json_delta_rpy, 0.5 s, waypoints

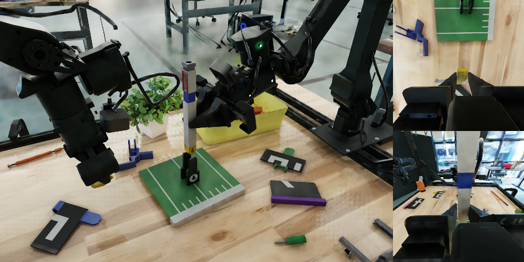R 35 -32 164, -9 96 -27, 100 9 0, 18. L 36 144 97, -2 -19 -98, -100 -7 3, 20. Camera -391 168 452, 75 -37 -55, -45 -89 0

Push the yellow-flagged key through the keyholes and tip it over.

{"right": {"grip": 0.00}, "left": {"position": {"x": -75.4, "y": -90.1, "z": -2.0}, "rotation": {"roll": -34.5, "pitch": 1.2, "yaw": -2.1}, "grip": 0.00}}
